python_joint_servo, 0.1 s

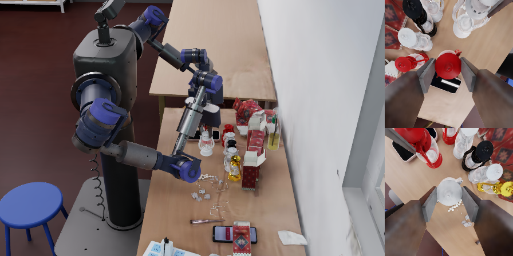R joints 147 -103 -118 -87 27 127 2, 339 32 172, 10 18 -98, 87 -49 0, 37. L joints 38 80 -37 -118 -55 117 -36, 340 132 164, 10 -18 -98, -88 -48 0, 37. Camera 448 -1558 1290, -9 82 -56, 99 11 0
right.servo_j([2.564, -1.789, -2.051, -1.524, 0.470, 2.211, 0.030])
right.gripper.move(0.037)
left.servo_j([0.657, 1.389, -0.641, -2.060, -0.953, 2.041, -0.620])
left.gripper.move(0.037)

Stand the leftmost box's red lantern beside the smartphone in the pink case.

right.servo_j([2.500, -1.765, -2.093, -1.526, 0.466, 2.146, 0.018])
right.gripper.move(0.034)
left.servo_j([0.731, 1.369, -0.596, -2.061, -0.869, 1.983, -0.588])
left.gripper.move(0.035)
